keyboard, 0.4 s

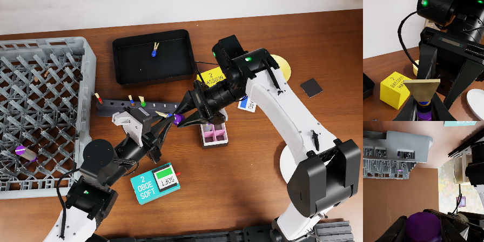R -12 674 266, -80 52 -29, 34 -1 -94, 29. L -40 639 253, 70 8 71, 70 -25 -67, 13. Camera 915, -1 93 36, 100 1 0

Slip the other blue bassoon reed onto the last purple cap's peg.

R> x29 L> d4 f8 w1 x13
